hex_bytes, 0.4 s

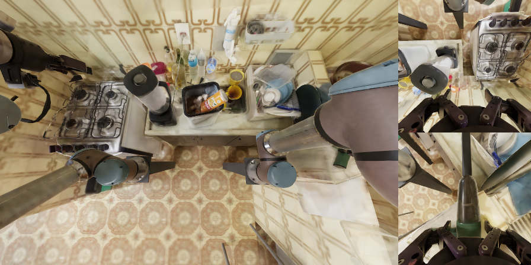R 757 596 90, 0 100 -1, 57 1 82, 88. L -454 343 329, 0 89 45, -100 -2 4, 87. Camera 833, -1 97 25, 100 1 0

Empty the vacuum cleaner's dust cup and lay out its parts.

7FE8028308008008000CD800800800800800800012
